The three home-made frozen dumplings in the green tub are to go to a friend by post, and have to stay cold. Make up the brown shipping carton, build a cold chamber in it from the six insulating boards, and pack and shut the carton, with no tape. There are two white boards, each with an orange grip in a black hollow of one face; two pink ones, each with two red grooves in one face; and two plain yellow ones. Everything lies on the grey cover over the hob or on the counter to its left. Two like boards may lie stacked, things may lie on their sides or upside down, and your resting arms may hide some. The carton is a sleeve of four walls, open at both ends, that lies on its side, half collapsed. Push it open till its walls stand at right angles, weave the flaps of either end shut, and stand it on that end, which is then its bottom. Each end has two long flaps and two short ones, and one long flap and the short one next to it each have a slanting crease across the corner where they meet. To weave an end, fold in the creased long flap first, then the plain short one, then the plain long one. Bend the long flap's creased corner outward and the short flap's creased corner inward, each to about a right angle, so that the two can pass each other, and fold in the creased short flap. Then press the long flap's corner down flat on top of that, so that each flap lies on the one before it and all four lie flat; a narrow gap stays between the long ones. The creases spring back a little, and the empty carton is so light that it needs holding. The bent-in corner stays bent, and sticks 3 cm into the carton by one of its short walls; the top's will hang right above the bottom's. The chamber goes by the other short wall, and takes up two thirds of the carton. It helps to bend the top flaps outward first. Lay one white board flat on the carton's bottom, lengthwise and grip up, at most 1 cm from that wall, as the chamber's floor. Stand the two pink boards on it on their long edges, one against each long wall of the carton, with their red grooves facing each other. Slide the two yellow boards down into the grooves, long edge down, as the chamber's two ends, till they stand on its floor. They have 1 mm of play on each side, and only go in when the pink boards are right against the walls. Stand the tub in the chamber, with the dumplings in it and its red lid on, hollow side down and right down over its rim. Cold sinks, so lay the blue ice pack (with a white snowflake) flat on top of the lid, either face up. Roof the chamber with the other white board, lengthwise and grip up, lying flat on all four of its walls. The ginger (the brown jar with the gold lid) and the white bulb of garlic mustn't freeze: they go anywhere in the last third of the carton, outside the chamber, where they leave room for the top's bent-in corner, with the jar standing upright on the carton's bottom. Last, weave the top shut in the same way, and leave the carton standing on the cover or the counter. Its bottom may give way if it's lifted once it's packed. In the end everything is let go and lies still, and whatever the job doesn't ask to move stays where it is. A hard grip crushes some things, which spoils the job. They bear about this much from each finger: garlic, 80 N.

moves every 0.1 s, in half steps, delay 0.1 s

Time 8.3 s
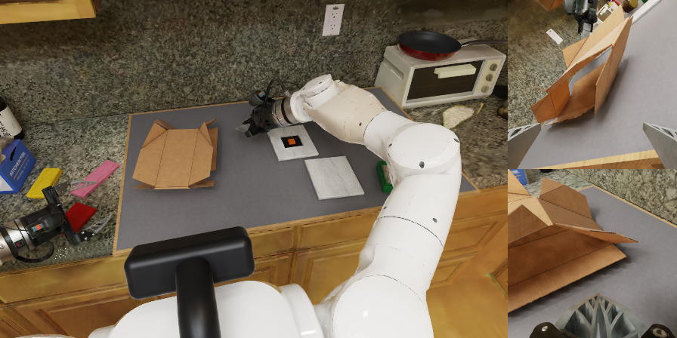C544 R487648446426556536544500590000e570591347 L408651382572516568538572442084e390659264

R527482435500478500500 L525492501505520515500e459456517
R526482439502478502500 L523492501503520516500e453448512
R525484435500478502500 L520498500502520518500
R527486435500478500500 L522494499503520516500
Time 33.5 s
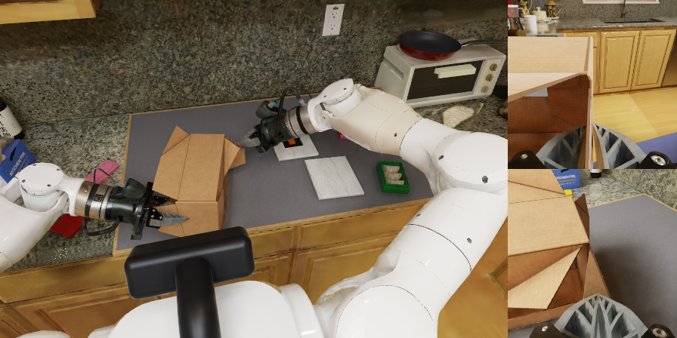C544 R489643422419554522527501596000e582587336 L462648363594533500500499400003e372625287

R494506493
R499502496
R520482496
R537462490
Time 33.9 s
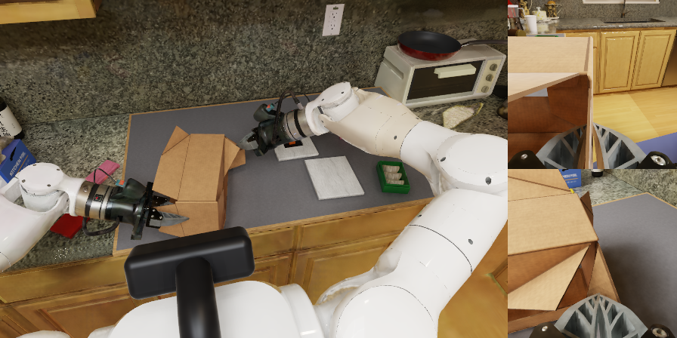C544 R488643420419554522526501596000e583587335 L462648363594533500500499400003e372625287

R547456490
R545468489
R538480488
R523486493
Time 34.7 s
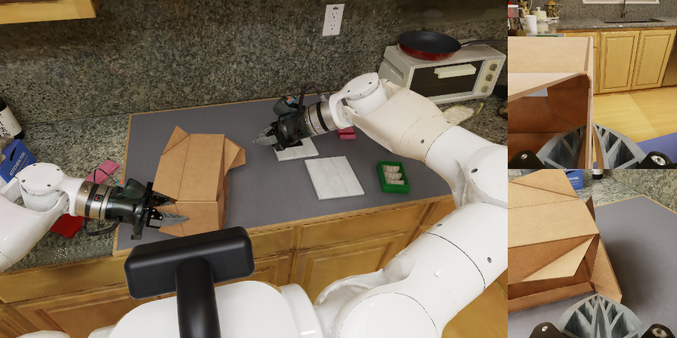C544 R500636416419554522527501596000e590588328 L462648363594533500500499400003e372625287

R515494495
R515492495
R515494495
R513494495
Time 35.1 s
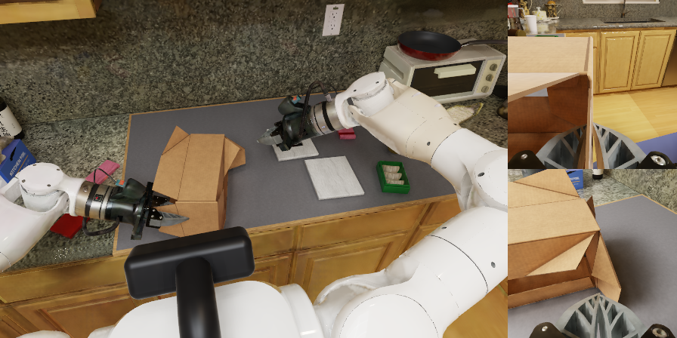C544 R503635415419554522527501596000e591588327 L462648363594533500500499400003e372625287

R507496496
R504496497
hold
hold
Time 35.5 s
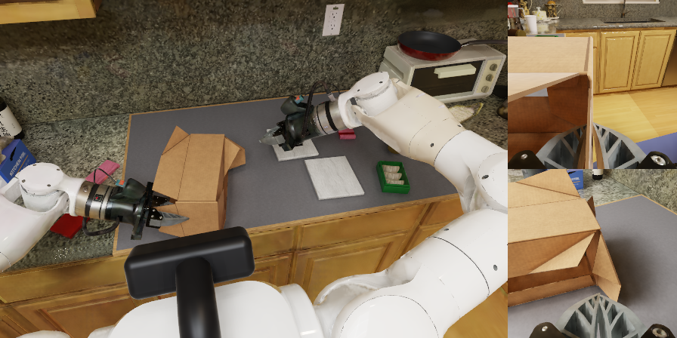C544 R504634415419554522527501596000e591589326 L462648363594533500500499400003e372625287

hold
R495524517
R491548535
R489556535498500498500
R487556533
R486558540
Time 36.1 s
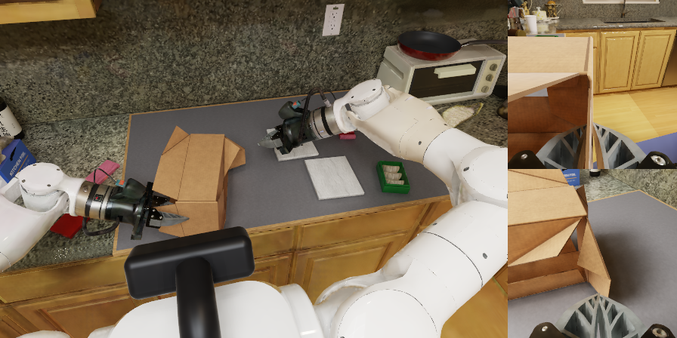C544 R503642420418553522527500596000e588589331 L462648363594533500500499400003e372625287

R487556535
R479554535
R471554539498498500500
R473548528
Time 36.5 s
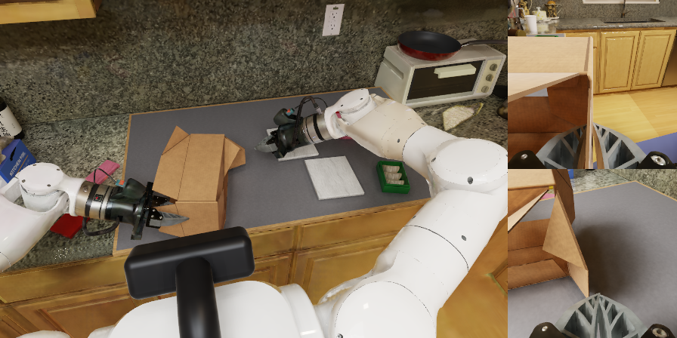C544 R500652428418553522527501596000e582591338 L462648363594533500500499400003e372625287

R453530512
R431510504
R445502499
R478502474
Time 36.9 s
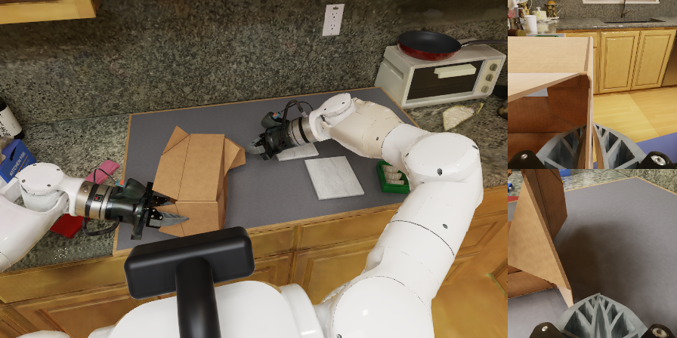C544 R491657431418554522526501596000e576592343 L462648363594533500500499400003e372625287

R504502460
R510496449
R507496445
R492496444
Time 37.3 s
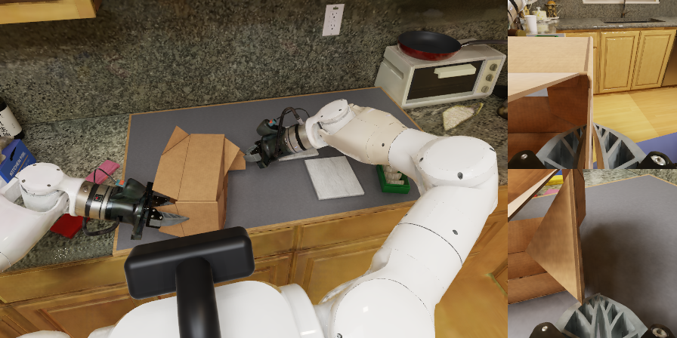C544 R490657422419554521525502597000e580592340 L462648363594533500500499400003e372625287

R481496447
R466496456
R456496464
R453498479
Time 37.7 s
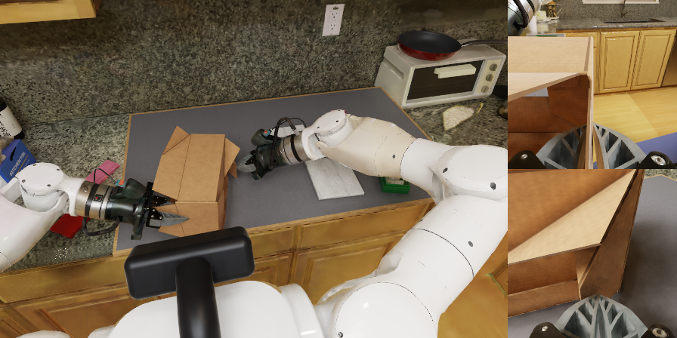C544 R486658413419554521526501596000e585591335 L462648363594533499500499400003e372625287

R452498485
R468498494
R484500493
R524500497
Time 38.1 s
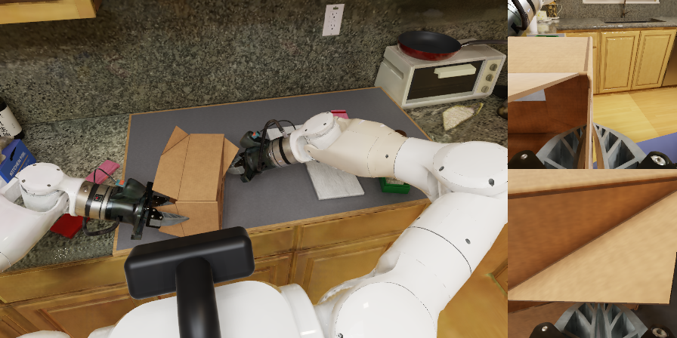C544 R479657411419554522526501596000e584591336 L462648363594533500500499400003e372625287

R555500499
R564500505
R566482511
R567470507
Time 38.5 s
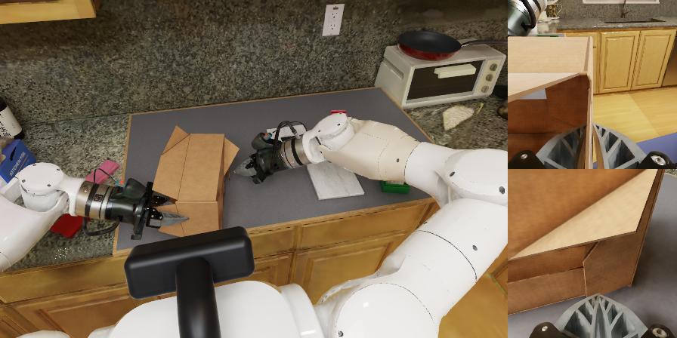C544 R488658410418554520525502597000e588592332 L462648363594533500500499400003e372625287

R551472510
R524448507
R506418501
R490398502
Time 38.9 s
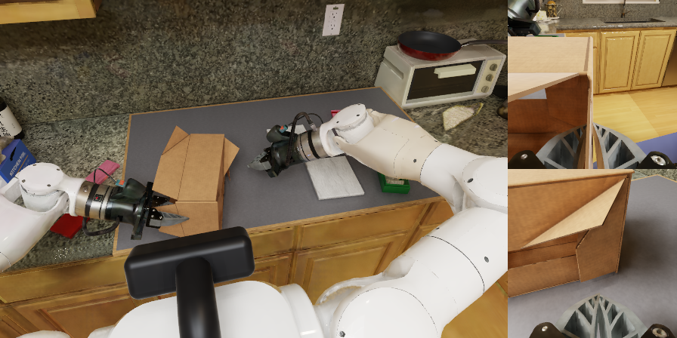C544 R496650410419555520526503597000e591591328 L462648363594533500500499400003e372625287

R482404502
R455444499
R433476500
R446500495
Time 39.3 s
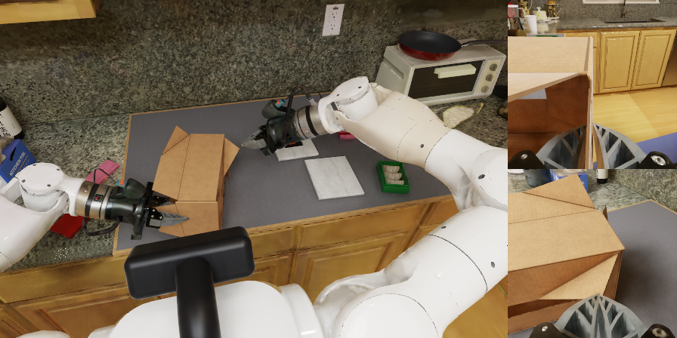C544 R491635411418553522527501596000e590588328 L462648363594533500500499400003e372625287

R474518501
R491532514
R490540520
R488540519
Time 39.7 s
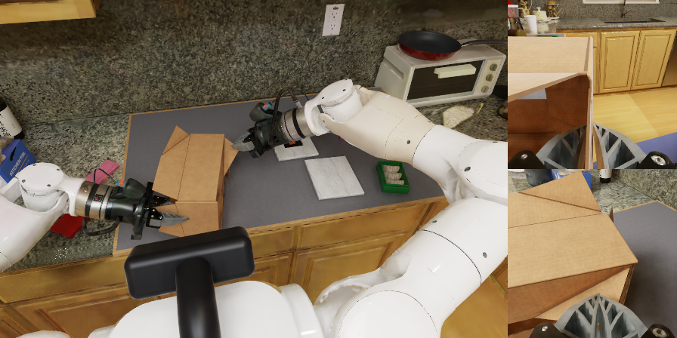C544 R485638412418553521526501597000e587587331 L462648363594533500500499400003e372625287

R479534515
R472528512
R467516507
R468508503
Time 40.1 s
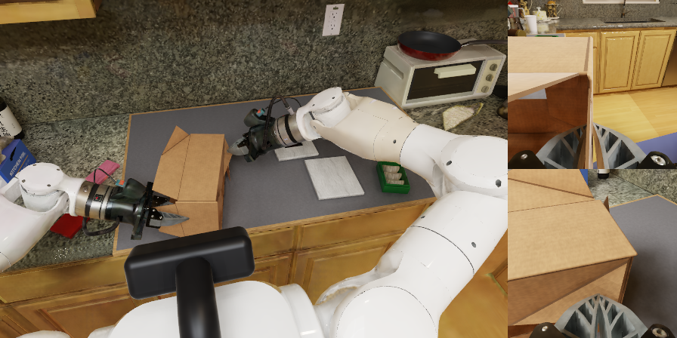C544 R481644415418554521526502597000e584587335 L462648363594533500500499400003e372625287

R477504499
R489502498
R524500497
R555500499
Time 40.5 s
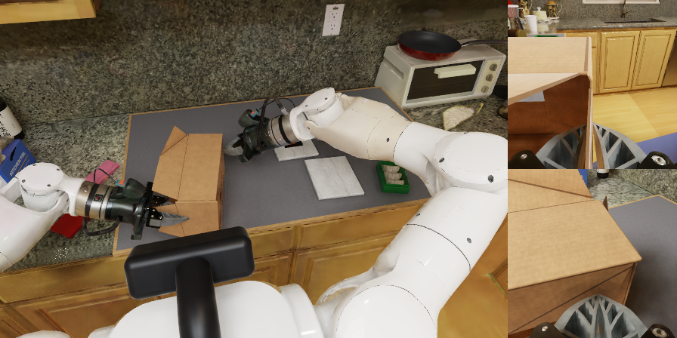C544 R479645415419554521526501597000e583587336 L462648363594533500500499400003e372625287

R562496505
R565484509
R562476505
R546480507
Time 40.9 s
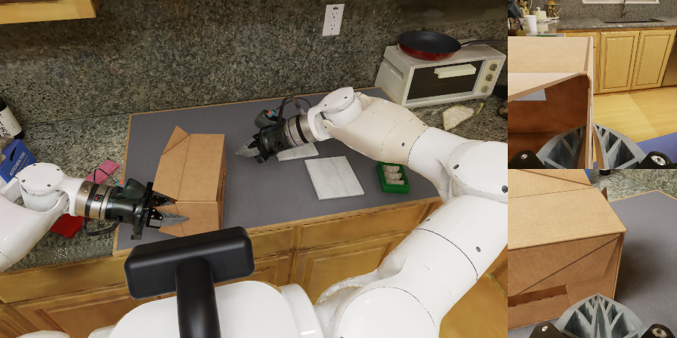C544 R490644414418554520525502597000e587588332 L462648363594533499500499400003e372625287

R540474506
R545466501
R552458505
R552458505
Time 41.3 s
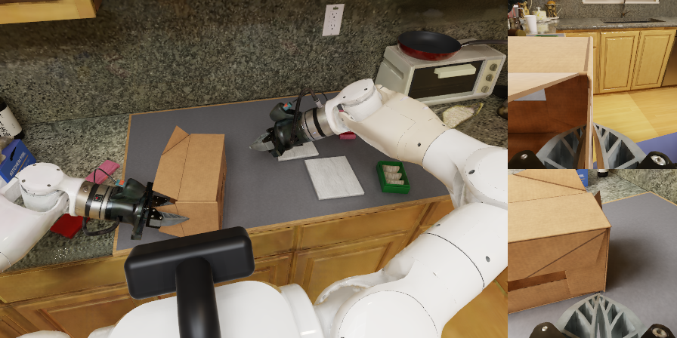C544 R499638414418554520525502597000e590588329 L462648363594533499500499400003e372625287

R532474506
R513490505
hold
hold
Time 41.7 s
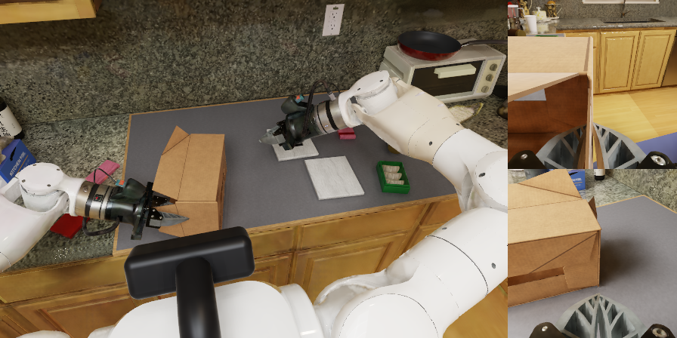C544 R504634415418554521526502597000e591588327 L462648363594533499500499400003e372625287

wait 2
R506478499511490494500
R510458498522480487500
R511444502528476486500 L514492499499500516498
R508446500525474484500 L527484501501500533498
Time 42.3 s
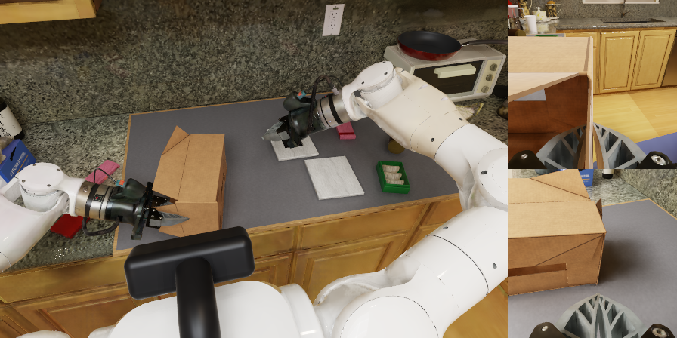C544 R506630414420556519516491598000e590587327 L462648363594535500500498400003e372624288

R508448500525474484500 L535478499504502538498
R504448499525476484500 L535480499502502538498
R502454498525476484500 L536484499502502538498
R501458496525474484500 L536486499502502538498
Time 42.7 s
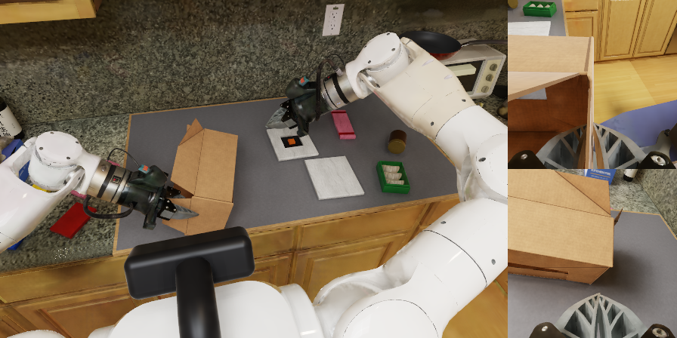C544 R508620413423562515496473596000e588582328 L468644363581558500501498400003e374618295

R496466493525474484500 L538488498502502538498
R494470491526476486500 L538490498502502538498
R489476486526476486500 L538494498502502538498
R487482484525474484500 L539498500500504539498e548414564
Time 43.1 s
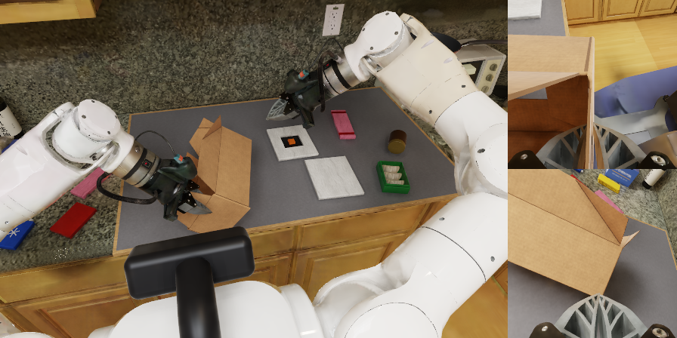C544 R508614412427567513476457587000e585578329 L476642363562578500502498400003e380609308

R481488479525474484500 L537500500500504539498e557402558
R479492480525474484500 L527502504502504540498
R477496478523474485500 L523504503502506538498
R477496478523474485500 L519506504502508538498
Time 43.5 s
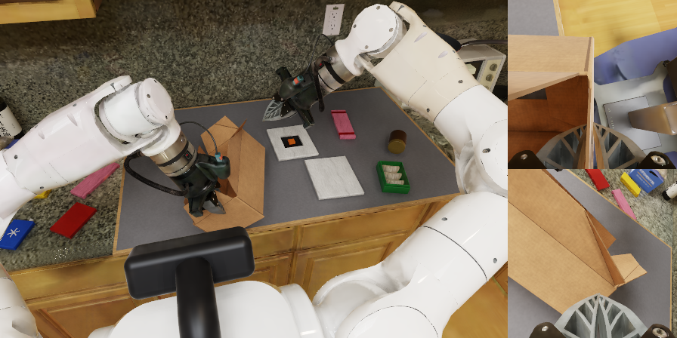C544 R505612408433573513456447572000e585576328 L483642363539592498499498400003e392592320

R475498477525474484500 L509506504503512536498e577408519
R475498477526474486500e497480486 L499506504503516536498e575410507
R477498476526474486500e497480486 L482504510505520534498
R479496478525474484500 L473504510506524529498
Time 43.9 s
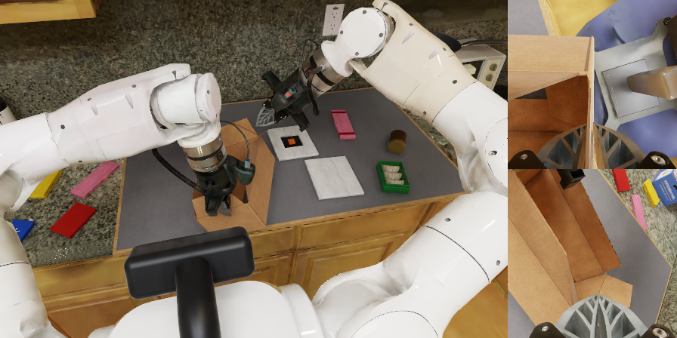C544 R502613404438577514439441553000e585573326 L484644363515599497488499401003e406576324

R475494477525474484500 L469504508508526527498
R475498477525474484500 L469506508507526525498e539448484
R477498476525474484500 L463506510509528523498e530448475
R477498476525474484500 L452504516511528522498
